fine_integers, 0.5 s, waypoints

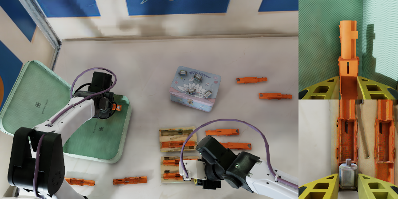R 144 -68 33, 1 43 -90, 100 5 3, 19. L 394 276 43, 38 13 -91, 92 -12 37, 18. Camera 11 7 856, 45 11 -89, 5 -99 -10
14435,-6824,3326,-19274,-20366,-4726,1899,39386,27637,4317,21680,19640,5685,1792

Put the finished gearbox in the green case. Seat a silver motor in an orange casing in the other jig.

14342,-7001,3119,-19315,-20354,-4635,3180,39387,27637,4324,21670,19634,5695,3068
